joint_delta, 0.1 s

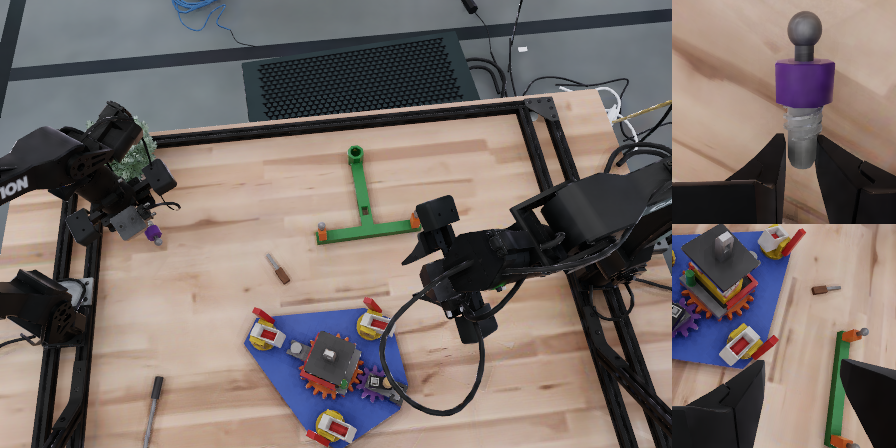R joints 17 77 69 -47 18 -10, -38 -112 221, 16 60 -78, 91 22 35, 41. L joints 56 73 43 -52 5 117, 170 320 74, 6 -13 -99, -47 87 -14, 13. Camera -247 8 884, 41 -3 -91, -10 -99 -2

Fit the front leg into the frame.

R499655623472551466501 L412420435614575308487
